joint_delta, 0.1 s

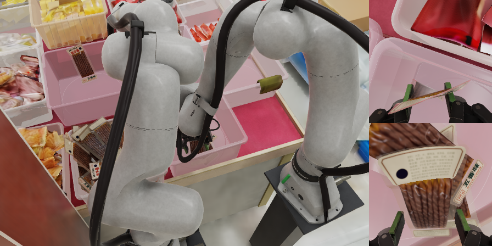R joints 29 26 12 -140 -9 146 75, 285 -9 28, -24 -20 -95, -39 -88 29, 76. L joints -33 39 15 -93 20 144 -51, 722 55 184, 35 23 -91, 29 -95 -13, 50. Camera -283 304 1113, 53 -24 -82, -41 -91 0

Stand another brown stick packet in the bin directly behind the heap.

R500500500499500500500497 L500500500500500500500468
